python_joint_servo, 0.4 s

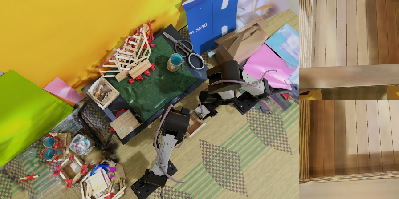R joints 54 139 16 59 -24 -27, 82 -82 34, -9 56 -82, 99 -3 -13, 6. L joints -55 138 18 59 25 25, 94 59 41, -8 -61 -79, -99 -2 12, 48. Camera 85 269 1184, 21 -16 -96, -62 -79 0
right.servo_j([0.938, 2.425, 0.271, 1.027, -0.417, -0.470])
right.gripper.move(0.006)
left.servo_j([-0.958, 2.405, 0.322, 1.033, 0.443, 0.429])
left.gripper.move(0.048)

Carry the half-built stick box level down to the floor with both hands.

right.servo_j([0.958, 2.527, 0.339, 1.155, -0.445, -0.454])
right.gripper.move(0.007)
left.servo_j([-0.973, 2.528, 0.388, 1.154, 0.446, 0.407])
left.gripper.move(0.047)
